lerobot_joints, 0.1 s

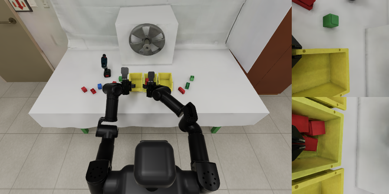R joints -87 -5 83 -47 -106 27 -52, 751 -30 50, 86 -5 -51, -5 -100 2, 2. L joints -65 5 -9 -68 55 81 49, 721 158 71, 77 1 -64, 1 -100 0, 10. Camera -94 18 923, 62 0 -78, -1 -100 -1
{"right_j1.pos": -86.6, "right_j2.pos": -4.8, "right_j3.pos": 82.7, "right_j4.pos": -47.1, "right_j5.pos": -105.7, "right_j6.pos": 26.9, "right_j7.pos": -52.2, "right_grip.pos": 2, "left_j1.pos": -65.3, "left_j2.pos": 4.9, "left_j3.pos": -8.7, "left_j4.pos": -67.7, "left_j5.pos": 54.8, "left_j6.pos": 80.6, "left_j7.pos": 48.8, "left_grip.pos": 10}

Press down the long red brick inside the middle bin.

{"right_j1.pos": -89.4, "right_j2.pos": -4.4, "right_j3.pos": 82.2, "right_j4.pos": -41.3, "right_j5.pos": -108.6, "right_j6.pos": 35.1, "right_j7.pos": -46.4, "right_grip.pos": 0, "left_j1.pos": -65.3, "left_j2.pos": 4.9, "left_j3.pos": -8.7, "left_j4.pos": -67.7, "left_j5.pos": 54.8, "left_j6.pos": 80.6, "left_j7.pos": 48.8, "left_grip.pos": 0}
